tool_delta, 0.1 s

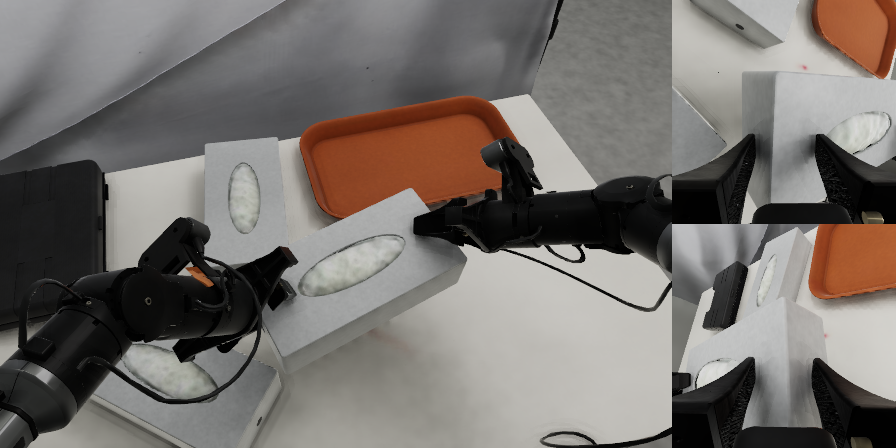R 125 559 400, -77 55 33, 64 69 34, 46. L -79 559 291, 39 81 43, 72 -56 41, 50. Camera 733, 0 81 59, 100 0 0

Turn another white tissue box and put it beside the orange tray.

R488524478498501505499 L488529523498492507499
